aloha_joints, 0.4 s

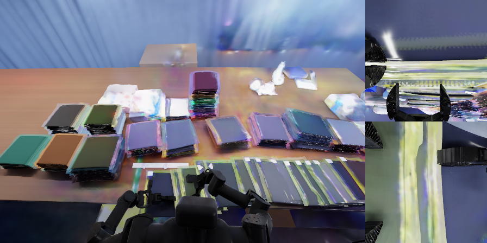R joints -36 -31 61 -114 8 52 62, 348 26 28, -7 51 -86, 99 14 1, 105. L joints 7 51 -12 -98 103 62 -12, 280 134 34, 14 -90 -41, 6 -40 91, 4. Camera -78 28 1266, 67 4 -74, 3 -100 -3
[0.129, 0.889, -0.202, -1.708, 1.796, 1.089, -0.214, 0.04, -0.626, -0.541, 1.063, -1.982, 0.132, 0.904, 1.076, 1.00]

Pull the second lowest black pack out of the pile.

[0.195, 0.970, -0.149, -1.688, 1.729, 1.083, -0.350, 0.00, -0.619, -0.545, 1.068, -1.957, 0.139, 0.904, 1.066, 1.00]
